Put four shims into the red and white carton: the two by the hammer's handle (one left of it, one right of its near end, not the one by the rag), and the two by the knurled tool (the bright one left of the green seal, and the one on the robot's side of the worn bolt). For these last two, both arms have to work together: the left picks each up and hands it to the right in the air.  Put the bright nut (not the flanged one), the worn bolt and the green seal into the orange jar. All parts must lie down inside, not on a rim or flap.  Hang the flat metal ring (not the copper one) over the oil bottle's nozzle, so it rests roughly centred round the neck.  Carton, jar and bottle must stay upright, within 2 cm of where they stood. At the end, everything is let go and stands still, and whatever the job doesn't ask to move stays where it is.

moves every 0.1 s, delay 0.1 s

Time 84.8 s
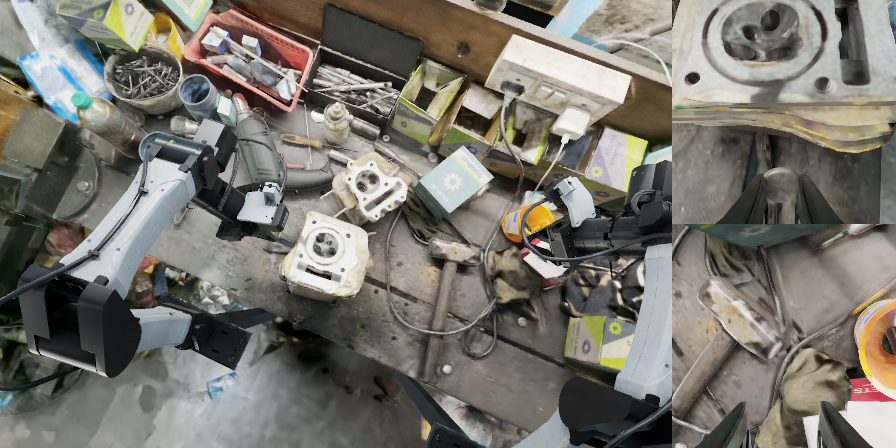C579 R586676277455589511582536544034 L474680278561572466475476406016

R484485490499507513500 L535475487492496485490
R482484488499507514500 L539475486492496483490
R481484487498507516500 L545473482490496481490
R486485492500506512500 L532475484490497486490
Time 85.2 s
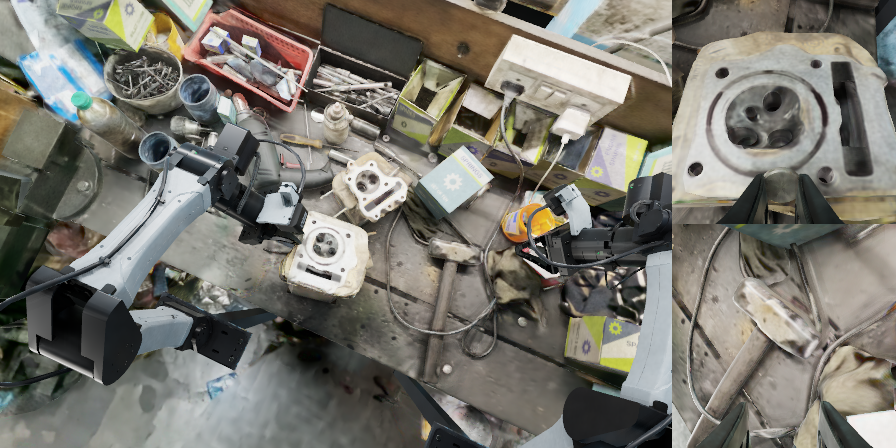C579 R582675273445583510579548538034 L486677276570562465474476406016

R486485492499506513500 L532474482488497486490
R484485491499507515500 L537474483489497484490
R482484489498508517500 L542473478487497483490
R486484492499507513500 L528475479485498489490
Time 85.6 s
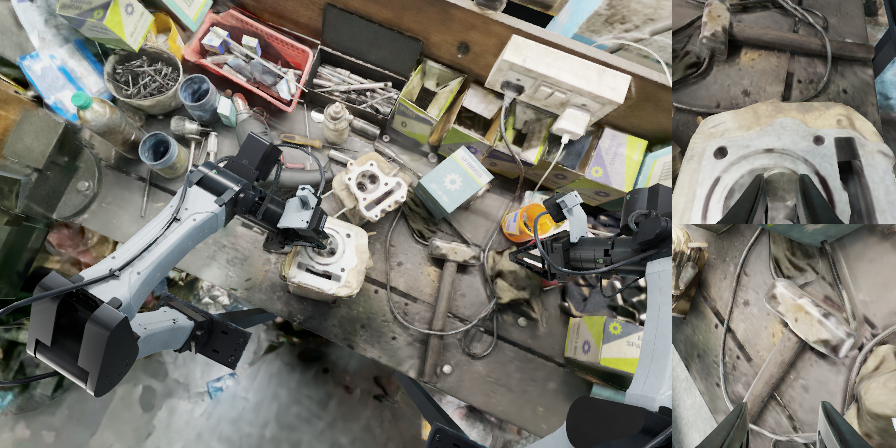C579 R578674270435575510574559532034 L498674274580549465472478406016

R485483494499507513500 L526476478482498490490
R484483492498507514500 L531477480485498487490
R482484491497507516500 L537476475483499487490
R487485494499506512500 L522481476480500494490
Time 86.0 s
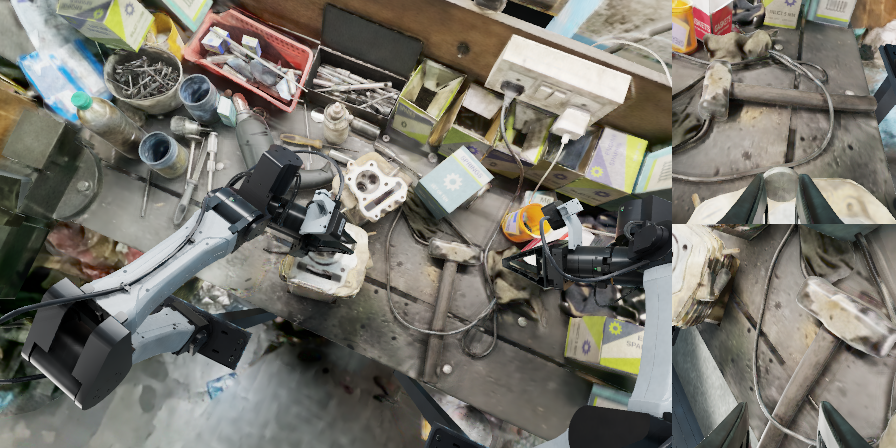C579 R573672267427567511567569526034 L510670271587534465470481407016

R486485494499506512500 L522485477478500496490
R484484492497507514500 L528486480482500493490
R483484491496508516500 L535488476480501492490
R487486495498507512500 L523500482479500500490
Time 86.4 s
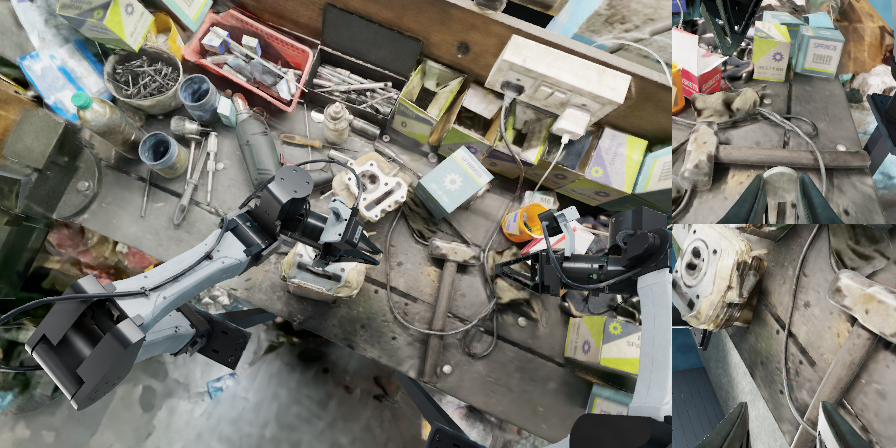C579 R569671264420558512560578520034 L520664265591516462465481408016

R486486494497507513500 L524504486478498502490
R483484493495508516500 L531498488483497496490
R483485493495508515500 L532499488485498496490
R480485493494509518500 L520505494486498502490
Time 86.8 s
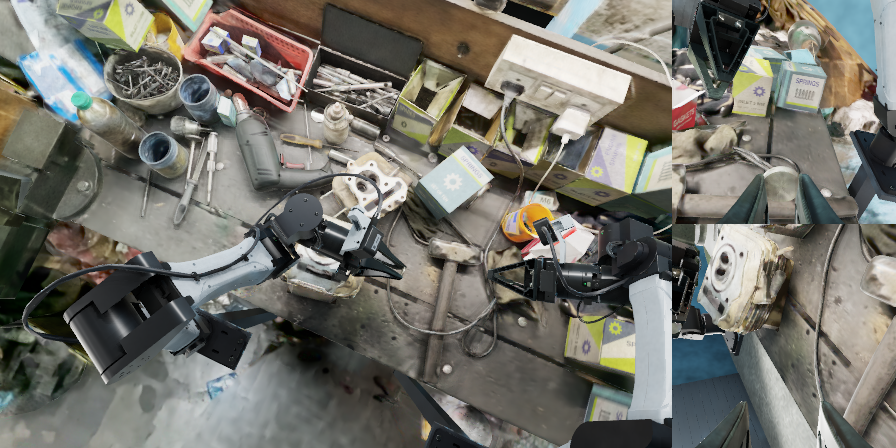C579 R564670261414548514550586511034 L529663259591502458460473412016

R476484491493510520500 L510501501490497503490
R473484491492512522500 L506494502495497501490
R472483492491512523500 L505494501
R468481493490512524500 L504494500
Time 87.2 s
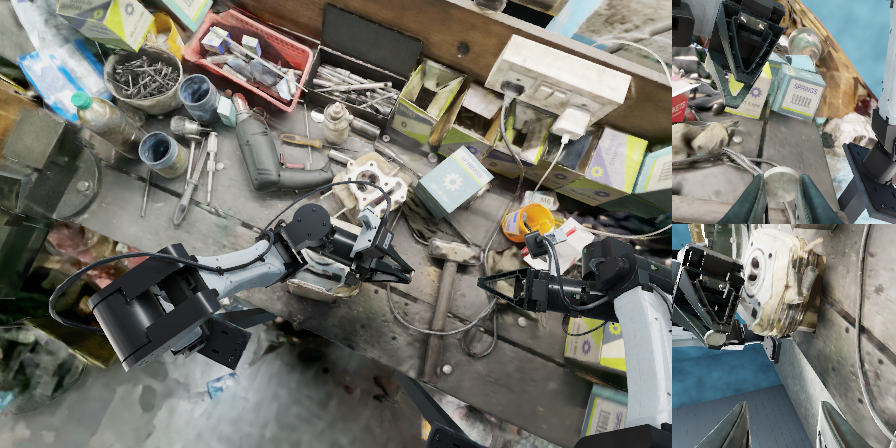C579 R558669257408534519534594499034 L532665259592501460463463415016

R467482495489512525500 L503494500
R467481496486513526500 L503494500
R467479495482513528500 L502494500
R467479495471511531500 L502494500
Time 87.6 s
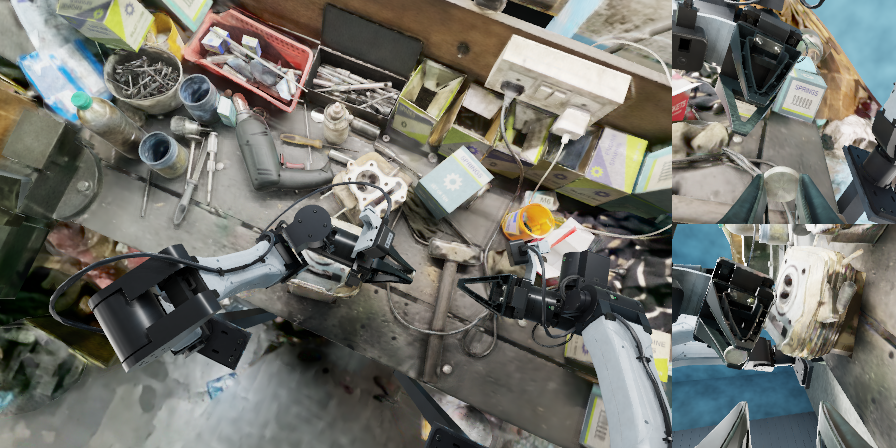C579 R550669258407518531520598503034 L532665258592501461464462415016

R472482490468508529500 L502494500
R465486488463508533500 L501494500
R460485487463506530500 L501495501
R458483486463505528500 L500495500
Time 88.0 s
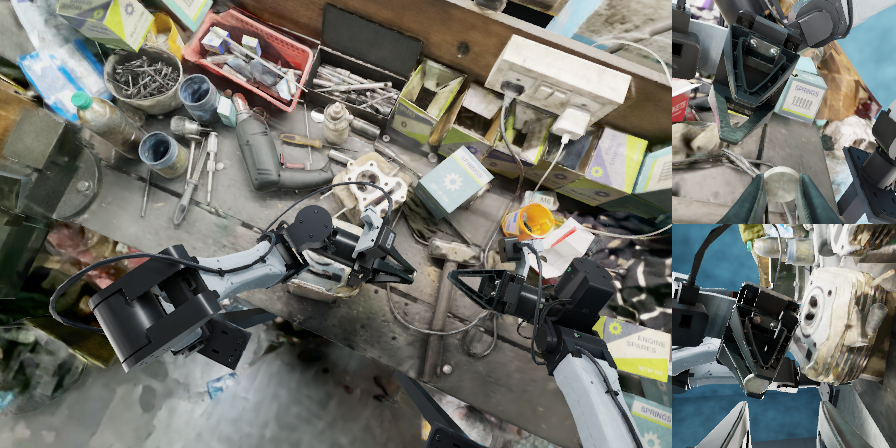C579 R546667262408507538509600502034 L533665258592501461464462415016

R458484486464505525500 L500496500
R464487490465505522500 L500497500
R476493494468504518500 L500498500
R490499502473505513500
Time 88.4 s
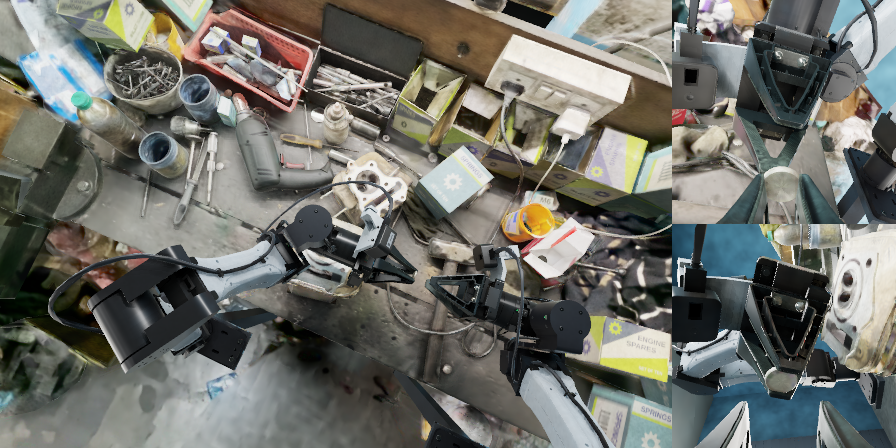C579 R536663258407499536494599489034 L533664258592500461464462415016

R499501505482505507500
R498501504490503504500
R498501503494502502500
R498500502496502501500
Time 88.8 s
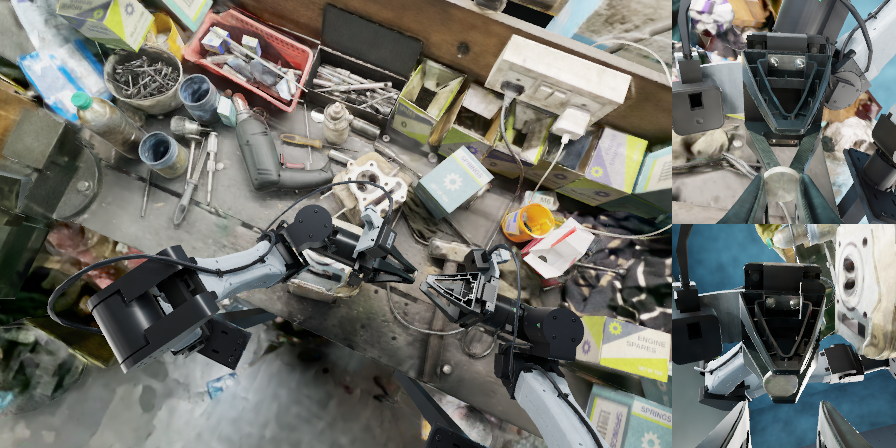C579 R535663258408498539486595473034 L533664258592500461464463415016

R498500502
R496499502
R494498502
R492498503
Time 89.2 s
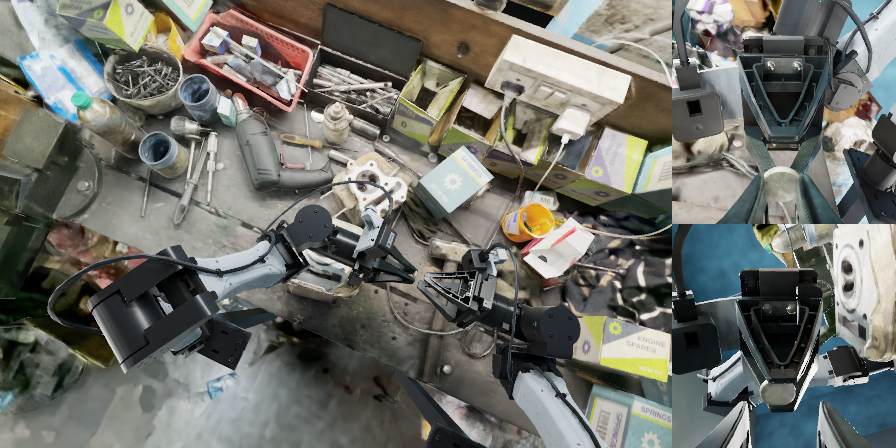C579 R534663259409499541485594470034 L533664258592500461464463415016

R494498503
R494498504
R494498505
R496498505
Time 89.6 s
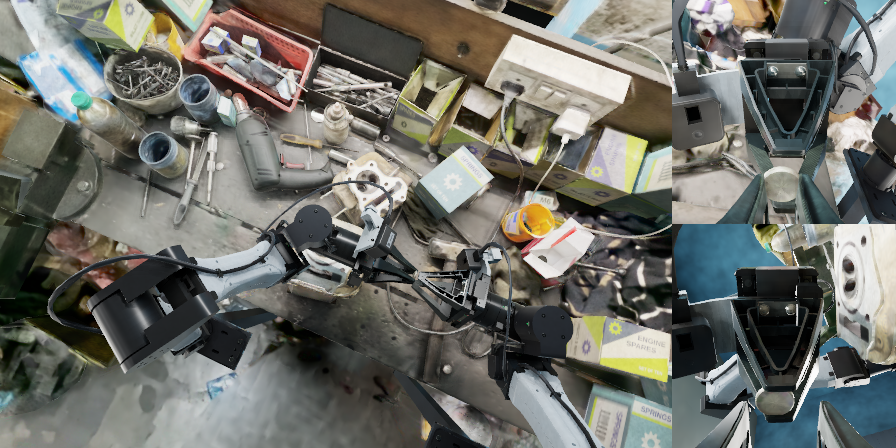C579 R531664259409499541485594469034 L533664258592500461464463415016

R498498504
R500498504
R500498504
R500498504
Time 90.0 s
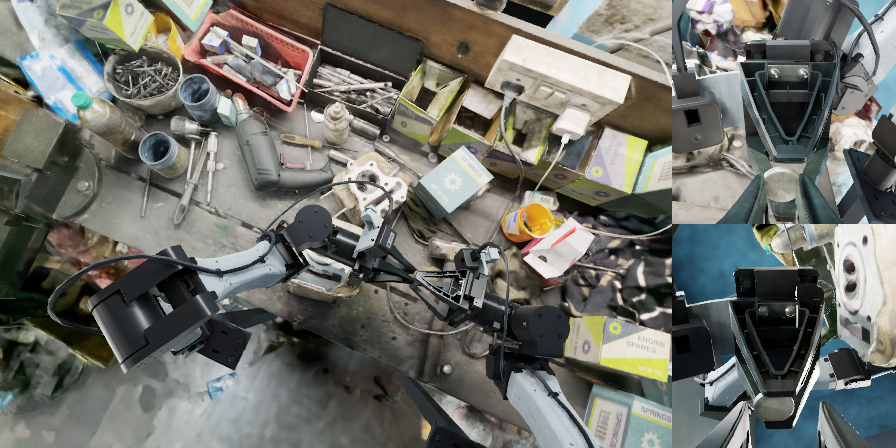C579 R531664260409499541485594469034 L533664258592500461464463415016

R500498503
R500497503
R500497503
R500498503
hold
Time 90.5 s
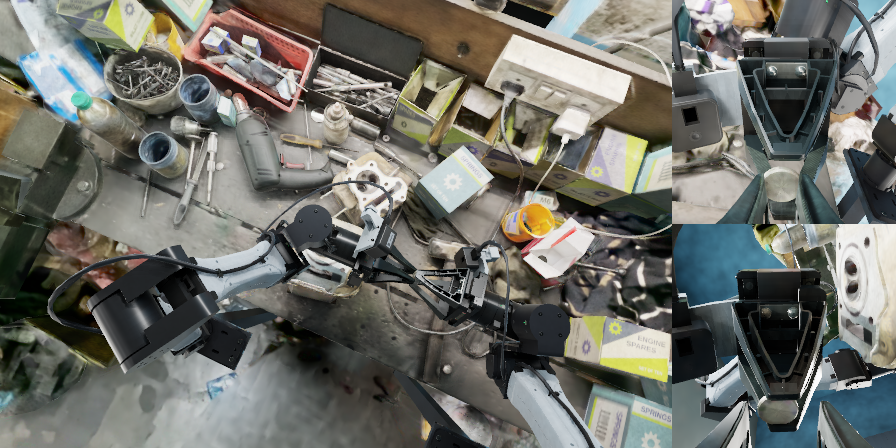C579 R531663260409499541485594470034 L533664258592500461464463415016

hold
hold
hold
R499501501
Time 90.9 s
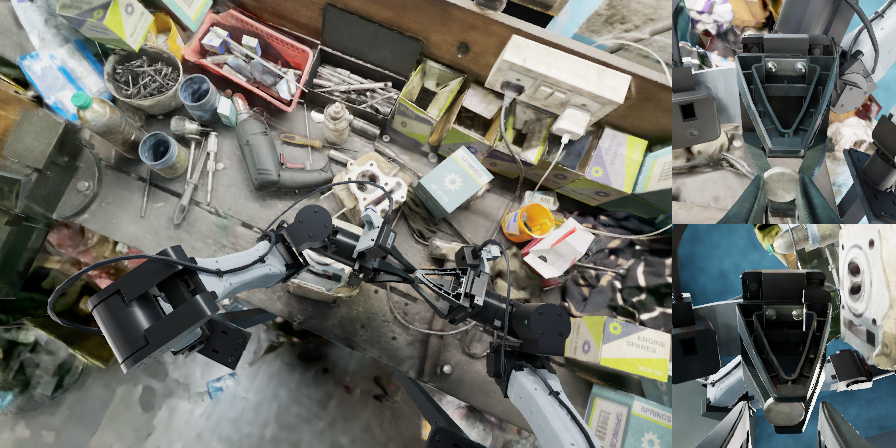C579 R531663261409499541485594470034 L533664258592500461464463415016

R498501502
R498500501
hold
hold
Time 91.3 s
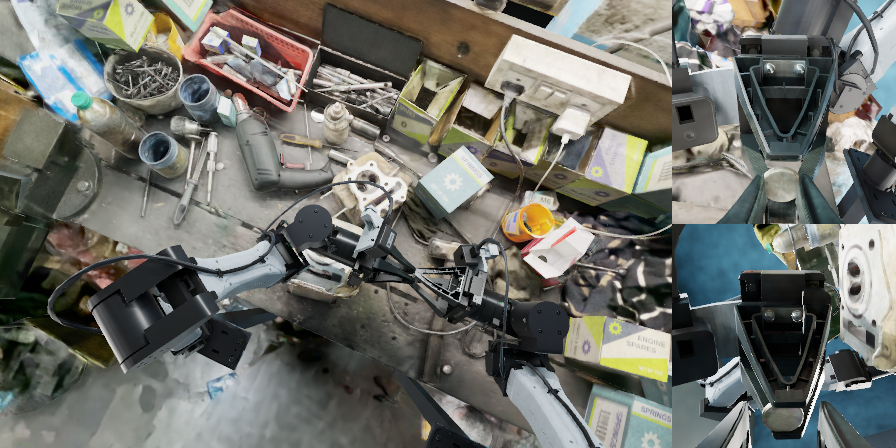C579 R530663261409499540486594471034 L533664258592500461464463415016

hold
R500500500500500501474
R500500500500500501474
R500501500499500501490
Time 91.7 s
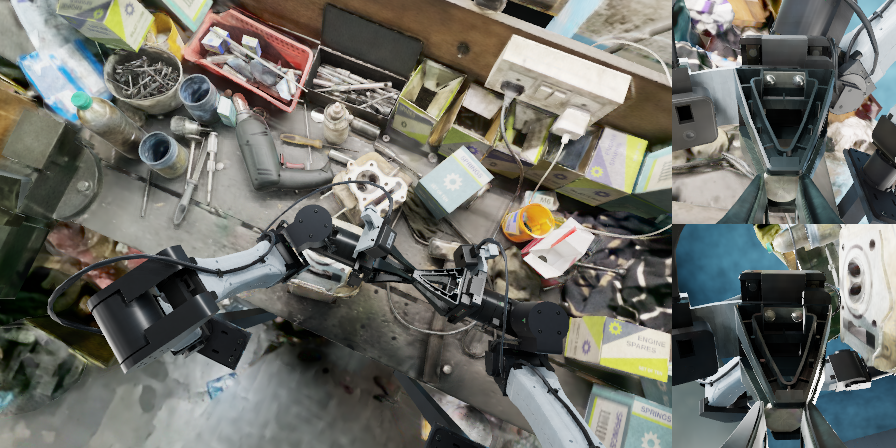C579 R530663261409498540486595471018 L533664259592500461464463415016

R500500500499500500492
R500500500499500500492
R500500500499500500492
hold
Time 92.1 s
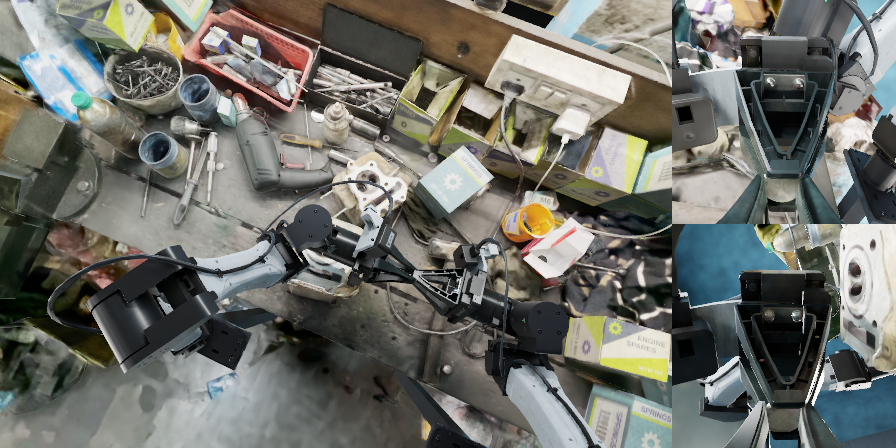C579 R530663261408498540486595471016 L533664259592500461464463415016

hold
hold
hold
hold
hold
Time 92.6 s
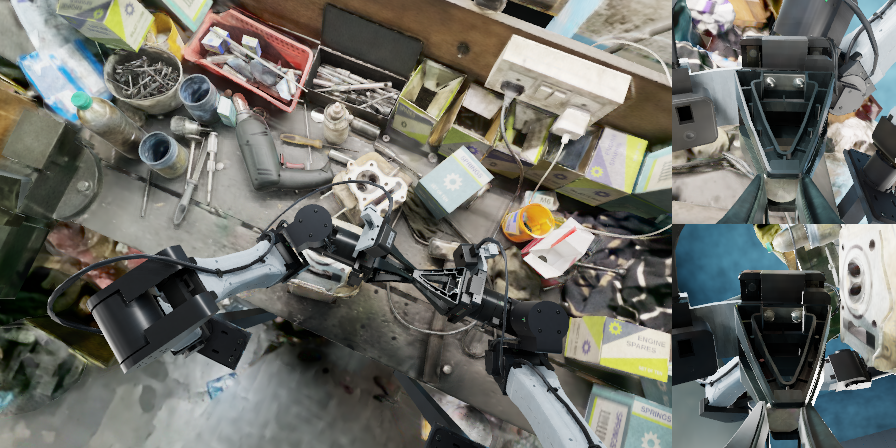C579 R530663261408499540486594471016 L533664259592500461464462415016

L500500500501500499519
L500500500501500499519
L500500499501500500514
R500498500
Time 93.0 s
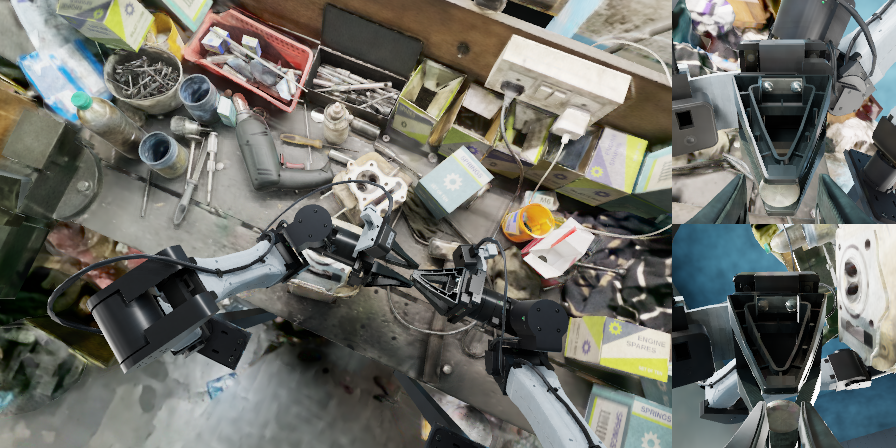C579 R530663261408499540486594469016 L533663259592500461464463414033

R500498500
hold
R511498495499502499490 L486501506500501502500
R522498491497503499490 L473501512501501504500
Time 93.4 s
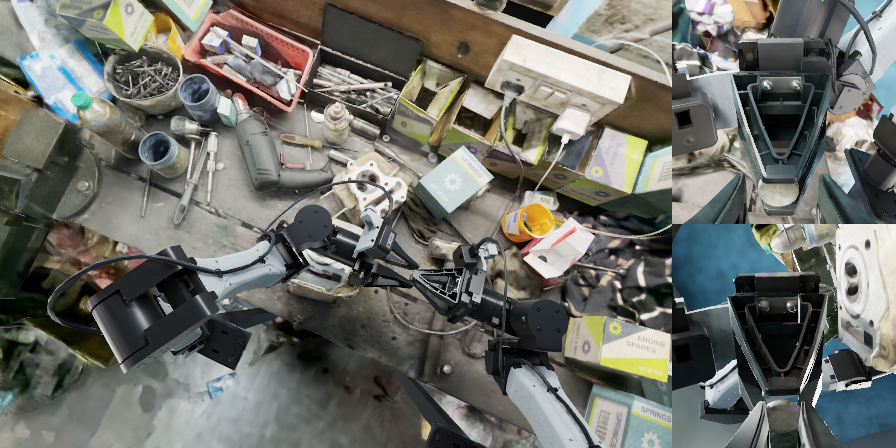C579 R530664261408499540485594468016 L533664258592501461464463414033

R527498489495506497490 L462502517504501508500
R527500489493507495490 L457505519507502511500
R523500488494507494490 L458503517511503510500
R524496493497507492490 L462496520516505505500
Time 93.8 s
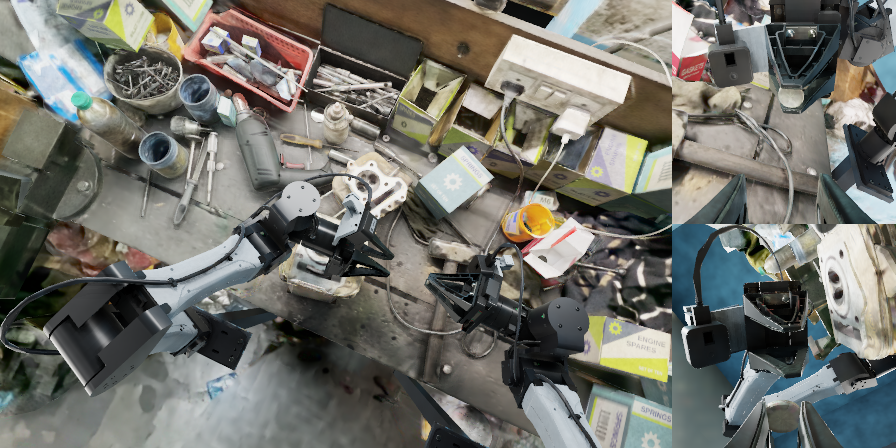C579 R537664259412508547484588455016 L521667264591516462474452416033

R526493499498508492490 L465490524520506502500
R527490504500509491490 L466491526521507501500
R528489506501509490490 L467493528523507501500
R528490506499509490490 L469496531523507501500
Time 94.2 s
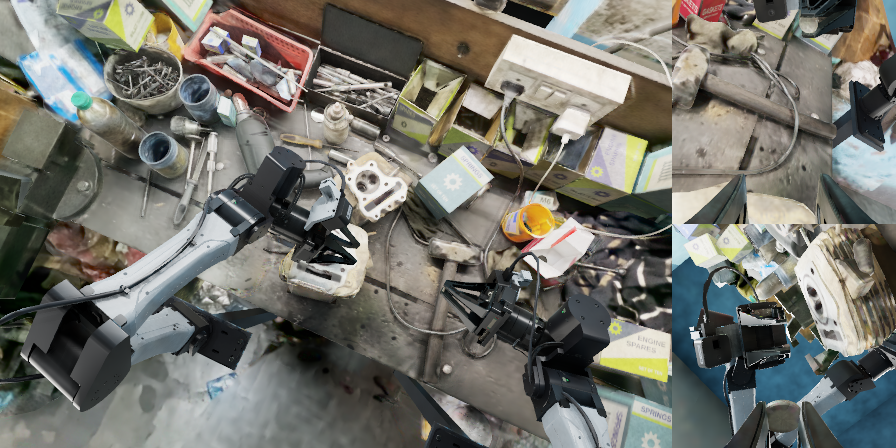C579 R545666257417520552483581443016 L507667269586534461481450415033

R528491507498509490490 L470504533522507503500
R528491507497509490490 L469511534520506506500
R528491508496509490490 L468513535519505508500
R529491508496509491490 L467514534517505510500
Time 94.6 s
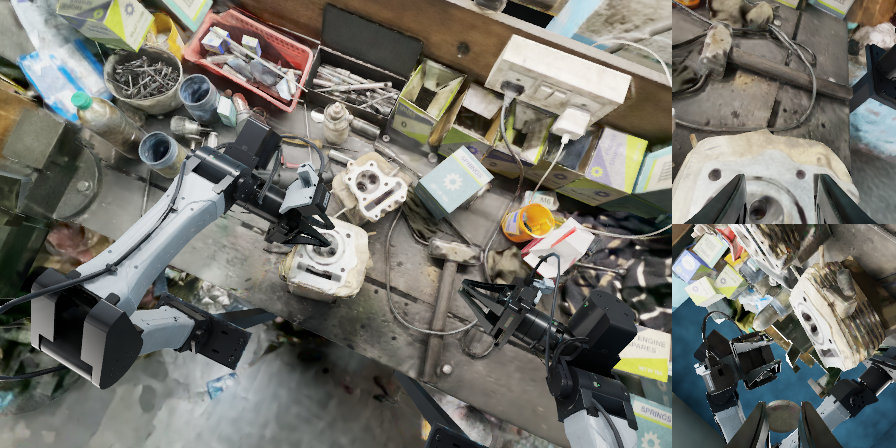C579 R552666258424532557483574435016 L496666277580546462480461410033

R529492509495509491490 L465516534514504512500
R529496508493509491490 L464518533513504514500
R529498509492509492490 L463519533511503515500
R530501510491510492490 L462519532510502515500
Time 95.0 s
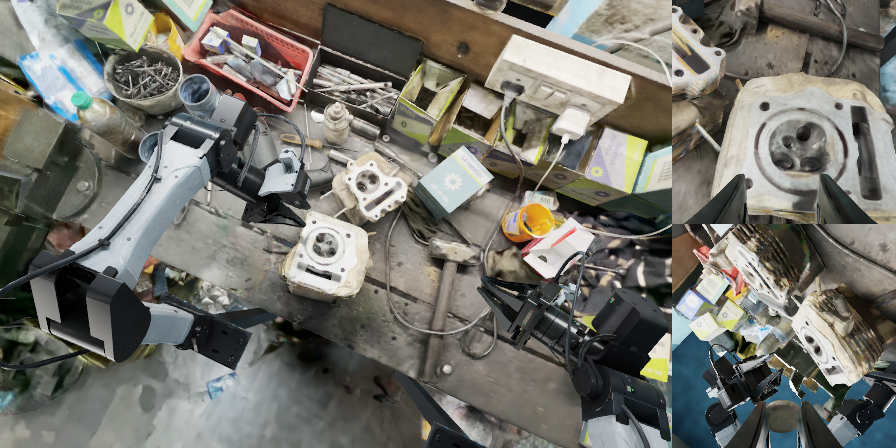C579 R560663259433544560482568429016 L485669286572561467482471406033

R530503510490510493490 L461520532508502516500
R530503509489510493490 L460520530507502516500
R530503509488510493490 L460521530506501517500
R530503510488510493490 L460521529506501517500
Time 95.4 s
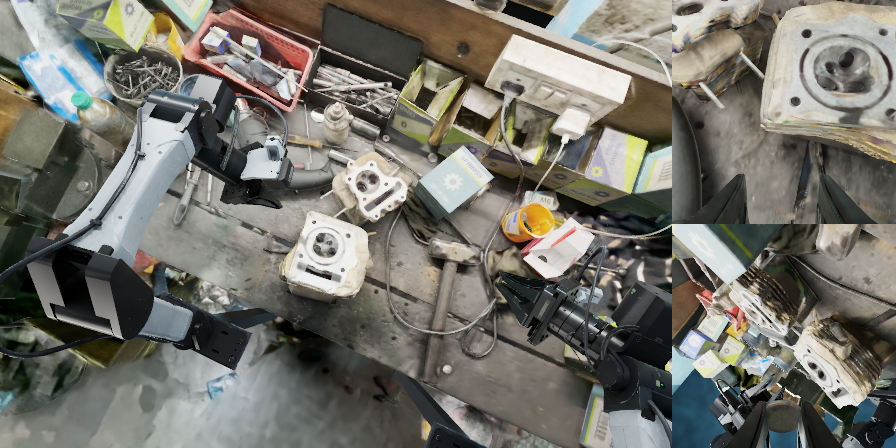C579 R568664261442556560479560423016 L474672296561575474485479404033

R531503510488511493490 L460521528505501517500
R531505509487512494490 L459522527504500517500
R531506509487512495490 L458523527504500518500
R531506509486512495490 L459523527504500518500
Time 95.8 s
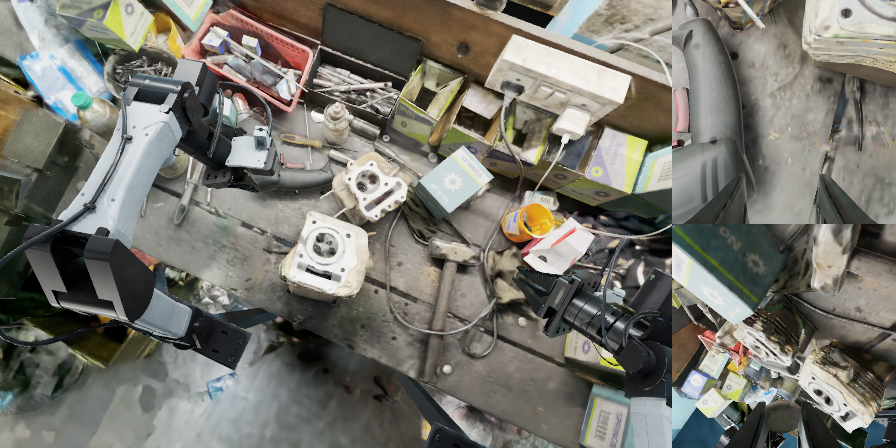C579 R575664263452567557475552418016 L463676304547586480487485402033

R531506508486512495490 L459525527504500518500
R531506508486513494490 L459527528505500517500
R531507508486513494490 L459527528505499517500
R531508508486513495490 L460529527505499517500
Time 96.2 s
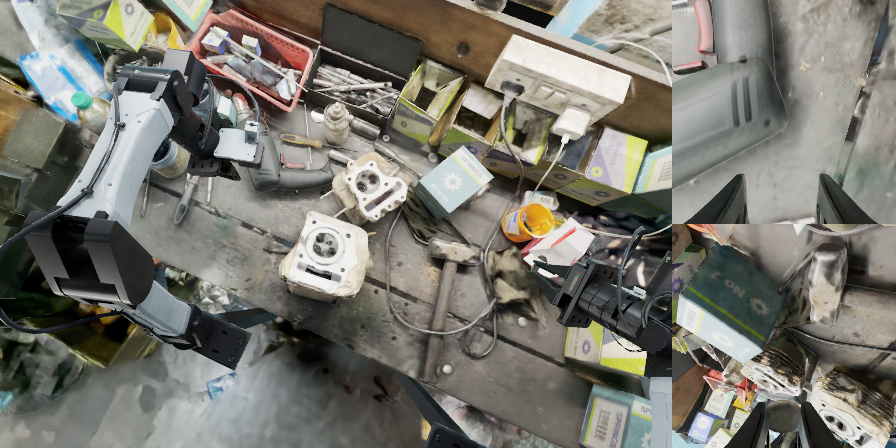C579 R583664265462577551470541414016 L452682312532594486488490401033

R531510508486513495490 L461532526504499518500
R531510507486513495490 L462534524503499518500
R533511508484514494490 L465540518503499518500
R535513509483515493490 L469546514503499518500
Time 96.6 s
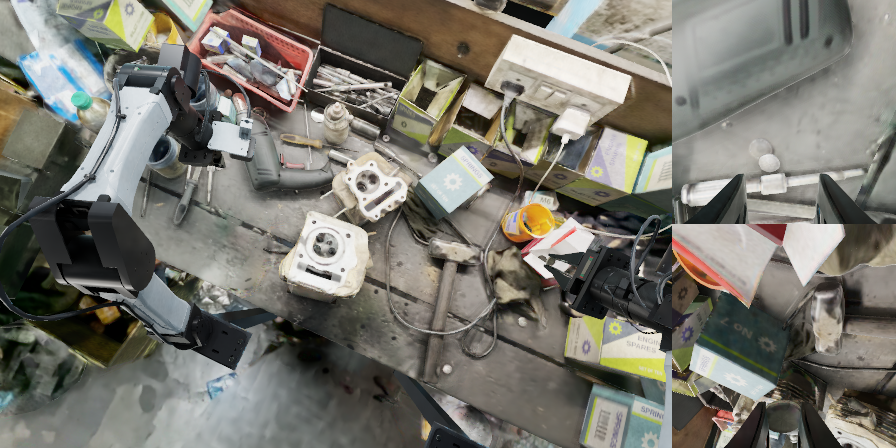C579 R590666268471586543463531413016 L442689321516599496489498401033

R531513507486513494490 L476543502499498515500
R531517506484514494490 L482533494495498510500
R533518506482515493490 L488522493495498506500
R527516506487512494490 L492516495496498503500
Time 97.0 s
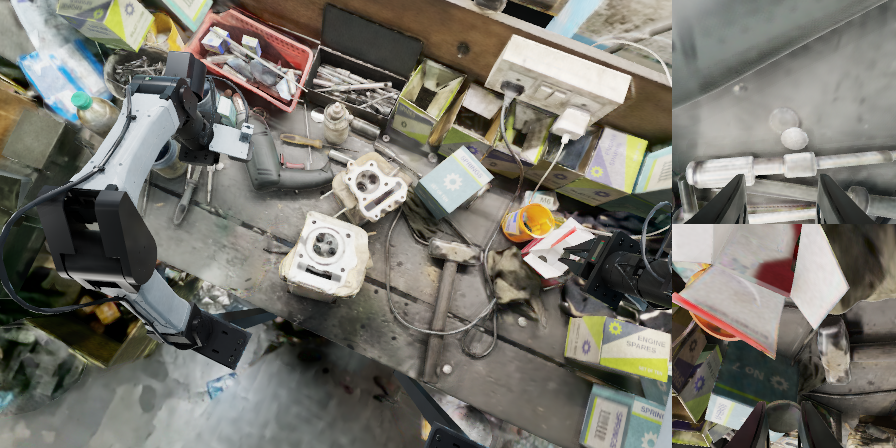C579 R598668270481593531454520413016 L436696325503600502488502401033

R524520505487512494490 L494516494495498502500
R521519502486512495490 L495515493495497501500
R522520504486512495490 L495515494495497501500
R516519502489509496490 L497514495496498500500
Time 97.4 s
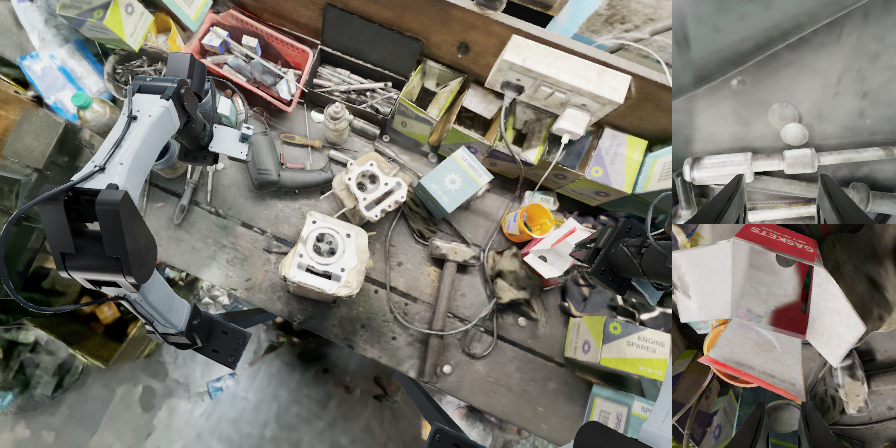C579 R605672272489597521446512417016 L436698325501600501488501401033

R511518501491508497490 L498509497497498500500
R507516499492507497490 L498504498
R505516500492507497490
R504518499491506498490
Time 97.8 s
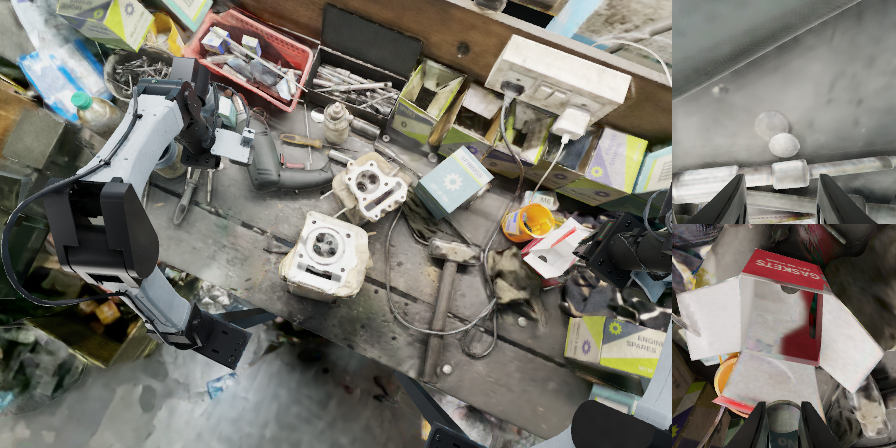C579 R609676272494599515440508420016 L435700324501600498489498401033

R505518499491506498490
R506517499491506498490
R505516499492506498490
R504514500494504498490
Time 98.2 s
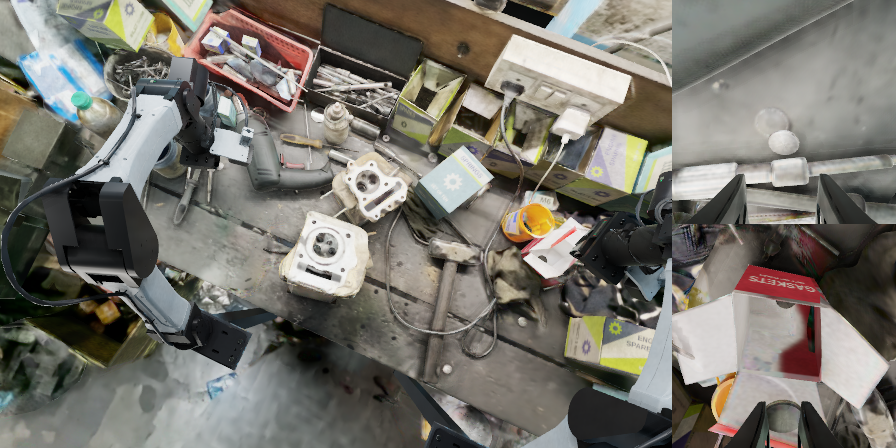C579 R610679272497600508436504423016 L435700324501600498490498400033

R503511499495503499490
R502509499496502500490
R502508499497502500490
R502509499497501500490
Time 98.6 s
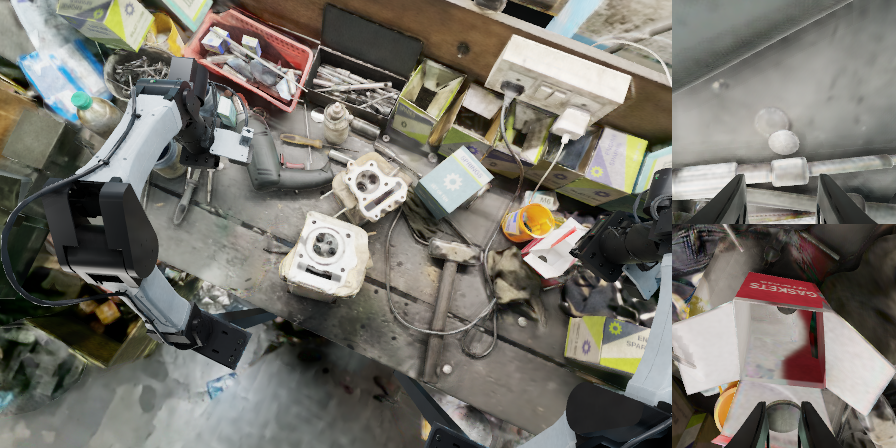C579 R610680272499600507435504424016 L435700324501600498490498400033

R501509498497501500490
R501508499497501501490
R500506499
R500504499
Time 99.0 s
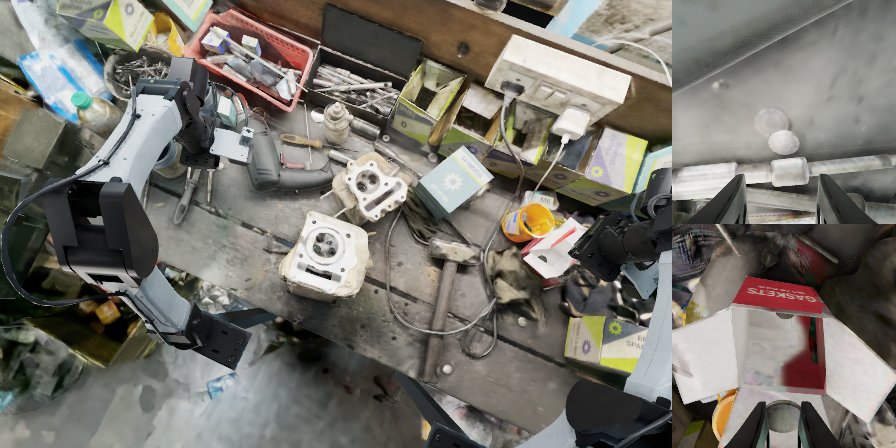C579 R610682272498600504434502425016 L435700324501600498490498400033

R501500500
hold
R501498500
hold
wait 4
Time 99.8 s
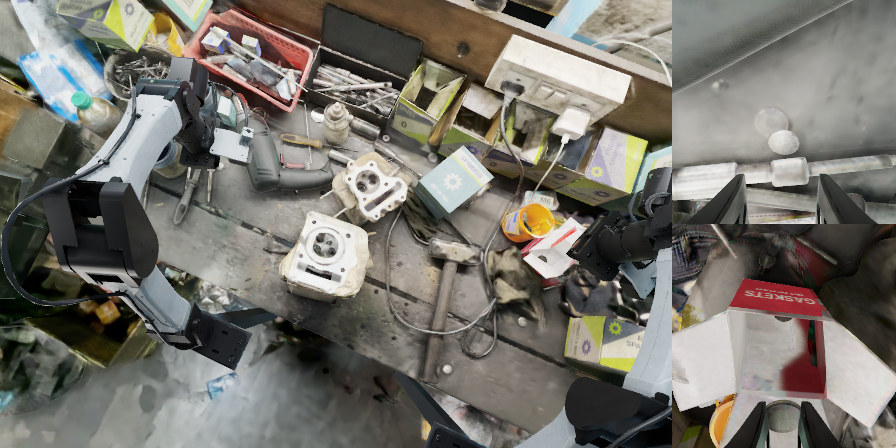C579 R610682272498600504434501425016 L435700324501600498490498400033

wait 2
R499509499 L500509499
R498519499 L499519499
R497530497499501500490 L499524498
R496531495 L499523498
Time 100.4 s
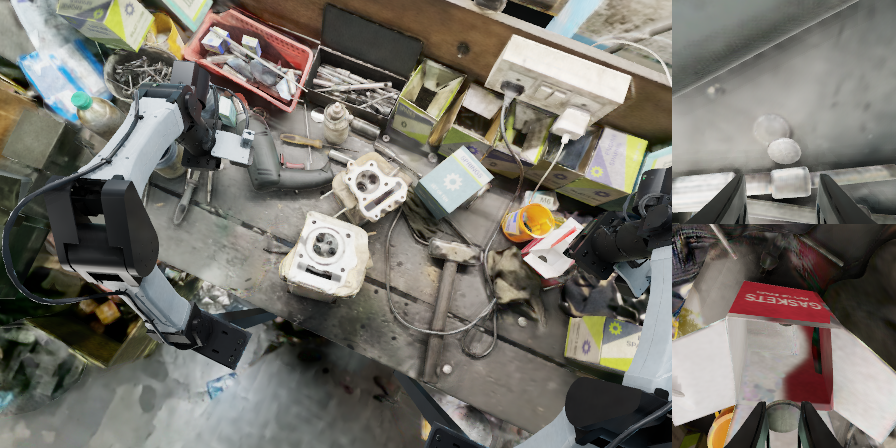C579 R610687273498600503434501425016 L435704324501600498490498400033

R496524495 L500513499
R496518495 L500505500
R496505496
R497496497
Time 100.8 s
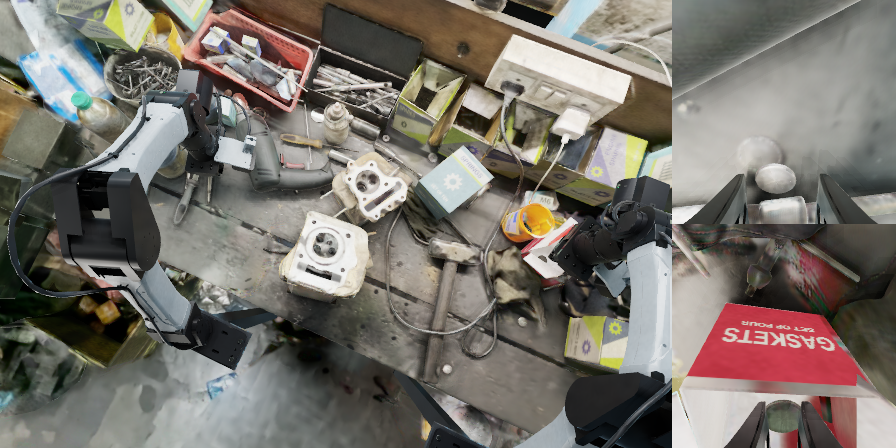C579 R610699272497600501433499425016 L434709323501600497491497400033

R497490498
R497489499503500499490
R498489499503500499490
R498490499 L500506499
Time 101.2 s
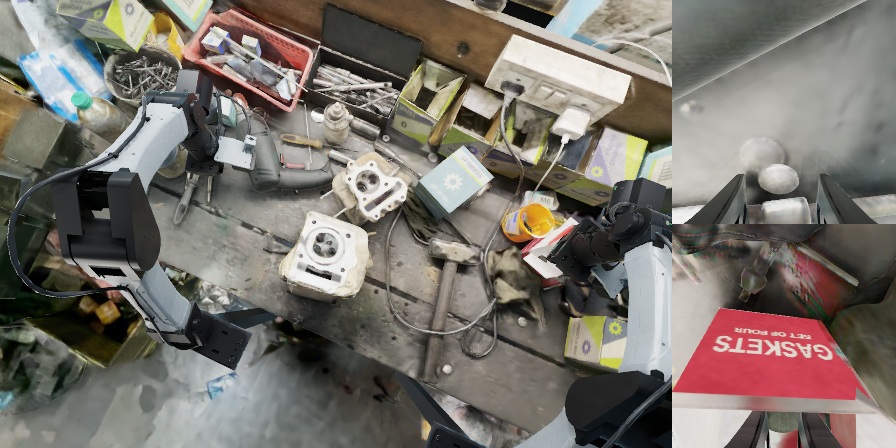C579 R610700271497600501433498426016 L435709323501600497491497400033

R498492499 L500511497
R498496499 L500511496
R498504499 L500506497
R498509500 L500506496
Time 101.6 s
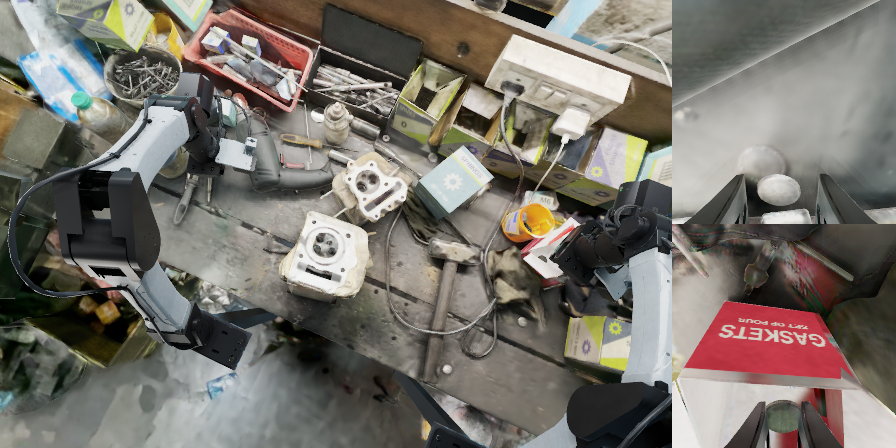C579 R610697271498600503433501426016 L435710323501600499491499400033

R498511500 L500506496
R498510500 L500506497
R498510500 L500506496
R499511500 L500506497
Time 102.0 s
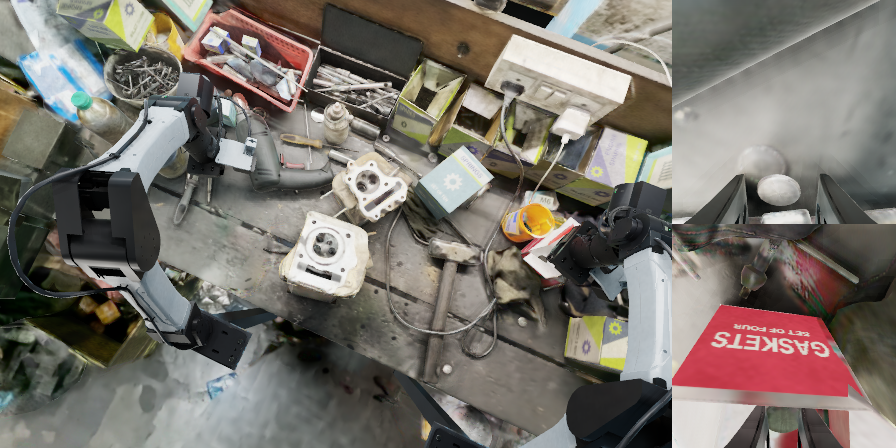C579 R610700272498600504433501426016 L435710323501600499491499400033

R499510500 L500506497
R499507499 L500506497
R499506499 L500506497
R499505499 L500506497
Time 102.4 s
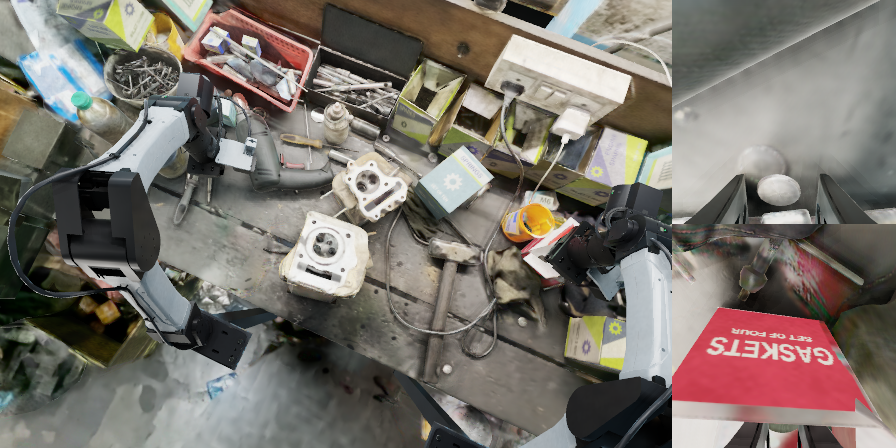C579 R610701272498600504433502426016 L435710323501600499491499400033

R499505499 L500506497
R499504500 L500506496
R499504500 L500506497
R499504500 L500506496
R499504500 L500506497
R499504500 L500506497
R500504500 L500506496
R500504499 L500506496
R500504499 L500506496
R500504499 L500506496
R500503499 L500506497
R500503499 L500506496
R500503499499500500514 L500506496499501500474
R500503499499500500508 L500506497499501500474
